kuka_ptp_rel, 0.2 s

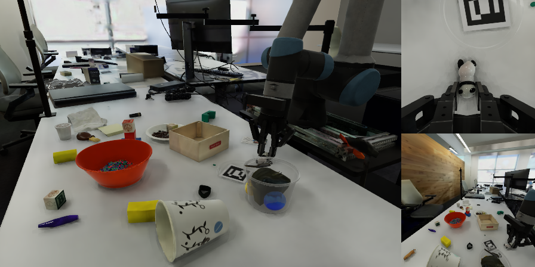R joints -178 -90 155 -164 -86 -26, 296 160 27, 15 7 -99, 47 -88 1, 21. Camera 731 689 358, -37 -84 -39, -92 40 0

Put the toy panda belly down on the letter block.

PTP_REL {A1 -3.92, A2 -6.03, A3 -1.74, A4 8.08, A5 0.57, A6 -3.87}
GRIP(0.1)
